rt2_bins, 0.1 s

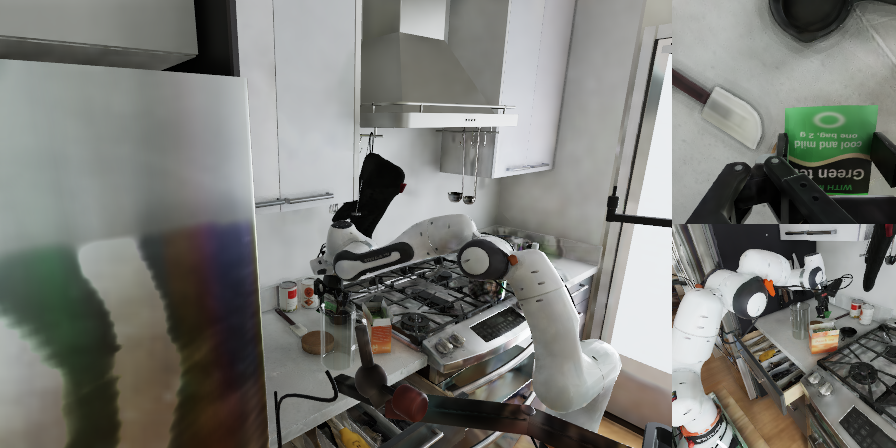R 773 44 127, 24 -8 -97, -92 -32 -21, 64. Camera -157 953 782, 68 -69 -25, -71 -70 0

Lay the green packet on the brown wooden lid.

0 127 135 121 133 136 143 188
